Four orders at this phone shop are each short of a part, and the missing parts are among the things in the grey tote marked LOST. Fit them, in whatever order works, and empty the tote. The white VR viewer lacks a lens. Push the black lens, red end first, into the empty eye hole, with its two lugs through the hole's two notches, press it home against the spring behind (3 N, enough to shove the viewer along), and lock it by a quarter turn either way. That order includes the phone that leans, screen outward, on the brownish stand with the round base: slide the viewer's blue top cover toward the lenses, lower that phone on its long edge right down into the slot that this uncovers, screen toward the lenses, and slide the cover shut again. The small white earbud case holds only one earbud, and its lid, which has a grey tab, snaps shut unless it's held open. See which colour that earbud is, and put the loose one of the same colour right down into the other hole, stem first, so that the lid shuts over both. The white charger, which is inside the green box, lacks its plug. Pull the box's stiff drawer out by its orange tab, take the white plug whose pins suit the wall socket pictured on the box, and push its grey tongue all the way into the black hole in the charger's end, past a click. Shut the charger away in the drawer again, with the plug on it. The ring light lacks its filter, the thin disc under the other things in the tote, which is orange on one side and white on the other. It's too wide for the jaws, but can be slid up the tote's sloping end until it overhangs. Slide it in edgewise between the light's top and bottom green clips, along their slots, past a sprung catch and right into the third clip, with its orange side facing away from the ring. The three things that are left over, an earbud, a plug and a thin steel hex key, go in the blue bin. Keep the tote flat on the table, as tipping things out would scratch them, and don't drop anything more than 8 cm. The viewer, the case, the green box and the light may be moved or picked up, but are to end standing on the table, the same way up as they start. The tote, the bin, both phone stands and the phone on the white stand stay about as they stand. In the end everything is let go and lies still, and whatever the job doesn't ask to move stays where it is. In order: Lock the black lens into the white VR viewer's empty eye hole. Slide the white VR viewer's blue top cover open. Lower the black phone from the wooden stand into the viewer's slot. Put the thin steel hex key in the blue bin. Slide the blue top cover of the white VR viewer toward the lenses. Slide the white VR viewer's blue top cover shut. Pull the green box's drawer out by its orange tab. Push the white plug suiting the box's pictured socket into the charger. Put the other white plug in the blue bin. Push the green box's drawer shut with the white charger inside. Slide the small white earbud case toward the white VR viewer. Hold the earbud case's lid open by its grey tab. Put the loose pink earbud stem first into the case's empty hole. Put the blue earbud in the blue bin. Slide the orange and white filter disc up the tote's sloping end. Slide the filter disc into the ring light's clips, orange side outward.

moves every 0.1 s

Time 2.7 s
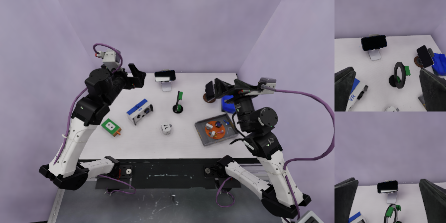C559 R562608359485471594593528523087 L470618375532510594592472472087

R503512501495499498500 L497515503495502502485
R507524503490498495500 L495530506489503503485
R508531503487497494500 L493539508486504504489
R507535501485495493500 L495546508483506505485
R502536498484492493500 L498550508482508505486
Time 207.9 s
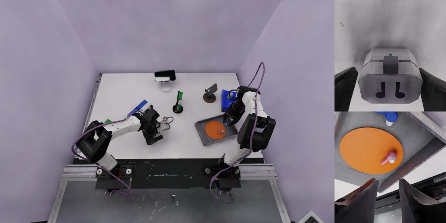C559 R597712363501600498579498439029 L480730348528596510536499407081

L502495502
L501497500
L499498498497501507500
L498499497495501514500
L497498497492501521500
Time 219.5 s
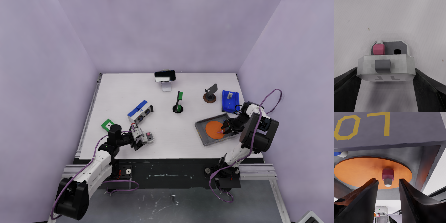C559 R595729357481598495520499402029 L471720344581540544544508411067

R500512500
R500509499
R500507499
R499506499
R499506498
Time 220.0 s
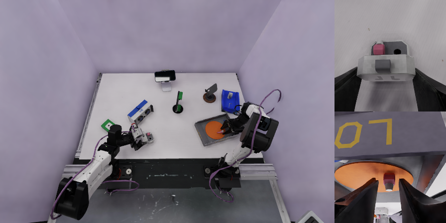C559 R595730357481598496519499402029 L471720344581540544544508411067

R499506498497500501500
R499506498
R499504499
hold
hold
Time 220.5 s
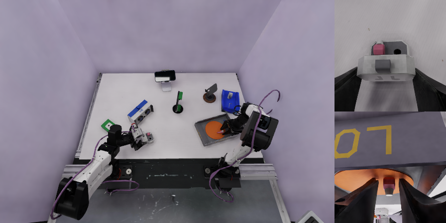C559 R595732357480598494519498402029 L471720344581540544544508411067

hold
hold
R500500499500500500471
R500500499500500500471
R500500499500500500482
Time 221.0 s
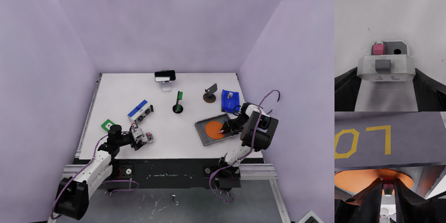C559 R595732357480598494519498402015 L471720344581540544544508411067

R500499500500500500485
R500499500500500500485
R500499500500500500485
R500483500
R500467500
R493460500504496500490
R486458500509493499490
R475467496514488500490
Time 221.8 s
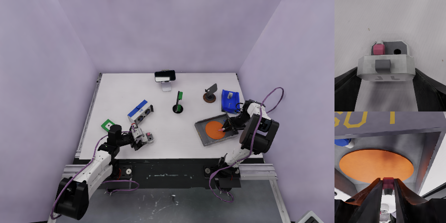C559 R595724358482598498520502402015 L471720344581540544544508411067

R467477495517484501490
R462487493518481502490
R463491497520480502490
R465490503523480501490
R466490507525480501490
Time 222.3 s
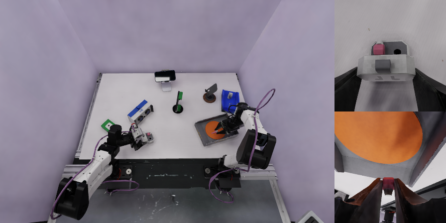C559 R581720353479597511539519410015 L471720344581540544544509411067

R466489508526480501490
R467489508527479501490
R467489509527479501490
R466488510527479501490
R465488510527480501490
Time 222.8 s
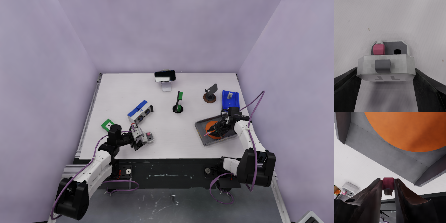C559 R568719351473592529558540429015 L471720344581540544544509411067

R465487510528480501490
R465487510528480501490
R465485511528480501490
R464485512528480502490
R464484512529481502490
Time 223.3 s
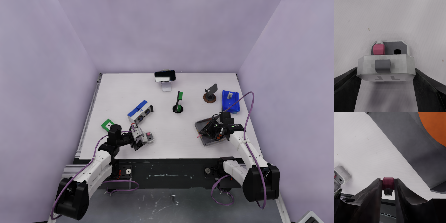C559 R555718350463582543571555456015 L471720344581540544544509411067

R464483512529481502490
R463481512530481502490
R464480514530481502490
R464481514531482502490
R465480514531483502490
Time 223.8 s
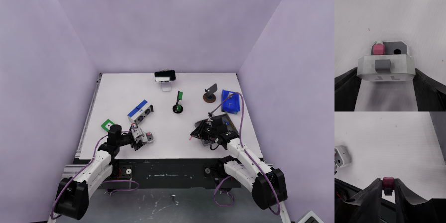C559 R542717348449570550576564489015 L471720344581540544544509411067

R464478514532483502490
R463475515533483503490
R463474515533483504490
R462474515533483504490
R462475514533483504490
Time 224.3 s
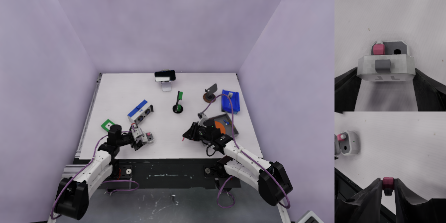C559 R529716347436557552574563523015 L471720344581540544544509411067

R460474513533483505490
R460472512534483506490
R459470512534483506490
R459468511534483507490
R459467510534482507490
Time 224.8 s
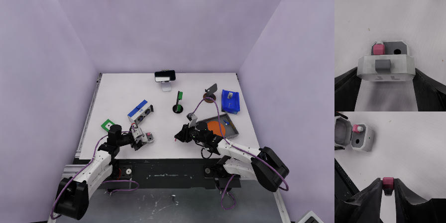C559 R516715346424544547565554554015 L471720344581540544544509411067

R459466509534482508490
R458465507534481509490
R455463505534480510490
R454460504534479511490
R452456505535479512490
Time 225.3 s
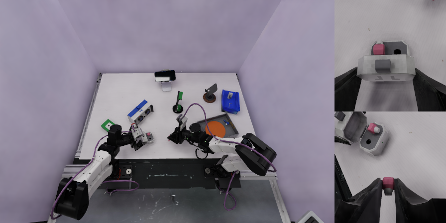C559 R505717345414534539550539577015 L471720344581540544544509411067

R451453505535478512490
R451453503535478512490
R453458501532479512490
R456464500529481511490
R467468500523486510490
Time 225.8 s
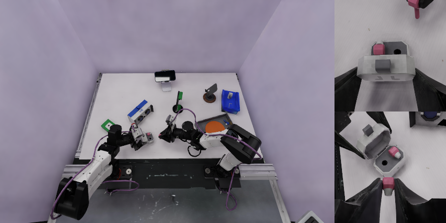C559 R491713344406523525529519594015 L471720344581540544544509411067

R472473502519490510490
R475475503515494510490
R475479504513495510490
R479477503512496509490
R481475504511497510490
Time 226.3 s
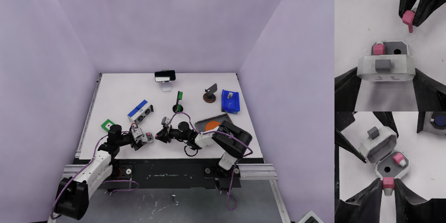C559 R487715344405522520523514596015 L471720344581540544544509411067

R481474505511498510490
R480476506510498510490
R480479506510498509490
R481479506509499509490
R482478506509499509490
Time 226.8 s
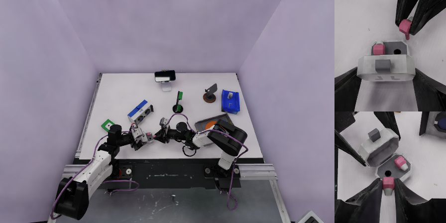C559 R484717344404521519522513597015 L471720344581540544544509411067

R484475506509499509490
R486474506509500509490
R487473506509500509490
R488473506509500509490
R488474506509500509490
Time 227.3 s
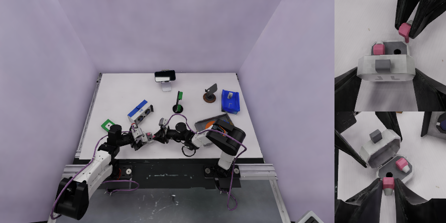C559 R483717344404520518521512597015 L471720344581540544544509411067

R488474507509500509490
R490476506508500508490
R493483504506500506490
R497491503504500503490
R499496501
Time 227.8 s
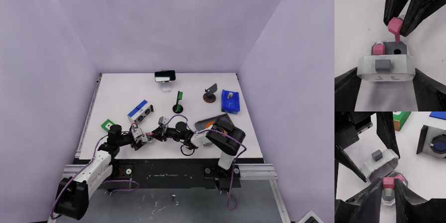C559 R480710345403511519520507598015 L471720344581540544544509411067

hold
hold
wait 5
R499504499499500500490
R498507498499501501490
R497509498
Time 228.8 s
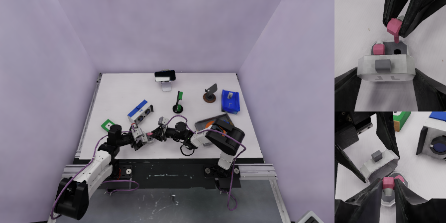C559 R479711345403511519520506598015 L471720344581540544544509411067

R497510498
R497507499500501503490
R498506499500501504490
R499503499500501503490
R500501498
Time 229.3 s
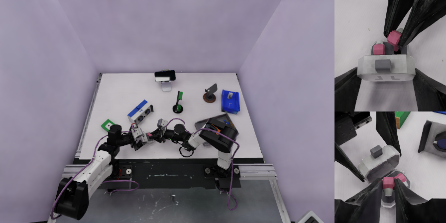C559 R478715345403510520521505598015 L471720344581540544544509411067

R501498498
R501499498
R502500498
R502501498
R502501498
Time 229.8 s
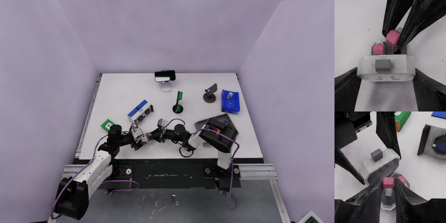C559 R478713345402508520521505598015 L471720344581540544544509411067

R503503498
R503504498
R502504499
R501502500
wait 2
R500503500
R499505500
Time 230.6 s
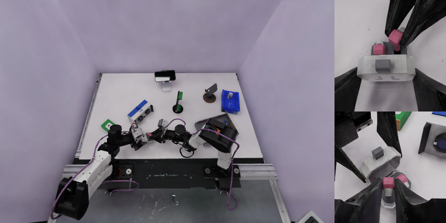C559 R478714344403509521521506598015 L471720344581540544544509411067

R499507500
R499506500
R499506500
R498506499
R498509499
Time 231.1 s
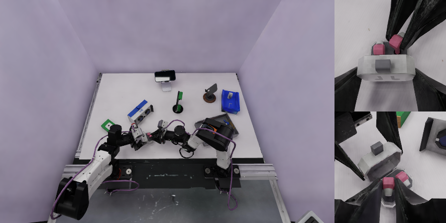C559 R478717344402509520521506598015 L471720344581540544544508411067

R499510500
R499507500
R499506500
R499507500
R499506500
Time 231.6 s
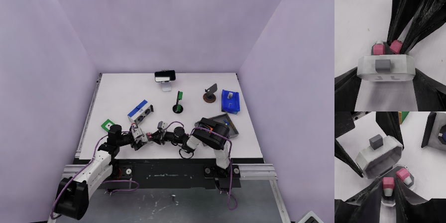C559 R477720344402509520521506598015 L471720344581540543544508410067

R499505501
R500502501
hold
hold
hold
R500501501500501500514
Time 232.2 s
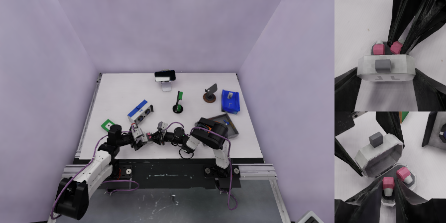C559 R477721344402509520521506598016 L471720344581540543544508410067

R500501501500501500507
R500501501500501500506
hold
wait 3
R503495500
R506491501
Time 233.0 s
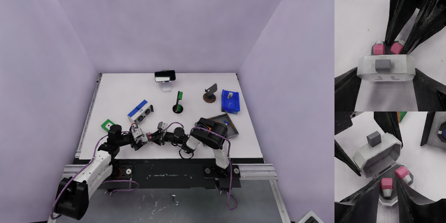C559 R478721344403509521522506597022 L471720344581540543544508410067

R518484498
R527476496
R537471497500501499500
R542473500499502498500
R533486500498501496500
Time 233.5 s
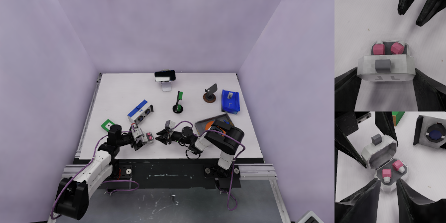C559 R488712343403507525525506597022 L471720344581540543544508411067

R534499503496502491500
R537510507494503486500
R545514510493506482500
R549513511494507481500
R550517508492506480500
